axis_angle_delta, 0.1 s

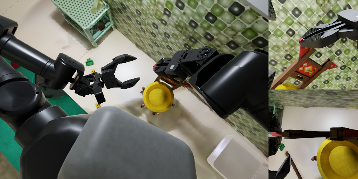R 354 91 291, -9 48 -87, -98 -20 -1, 7. L 314 144 259, 86 -49 -9, -41 -58 -70, 92. Camera 160 37 851, 11 10 -99, 67 -74 0

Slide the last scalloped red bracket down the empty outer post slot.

right position: 0.0 0.0 0.0; rotation: -0.99 -0.11 0.04 0.4; gripper: 2.6
left position: 0.0 0.0 0.0; rotation: -0.28 0.92 -0.27 0.1; gripper: 9.2
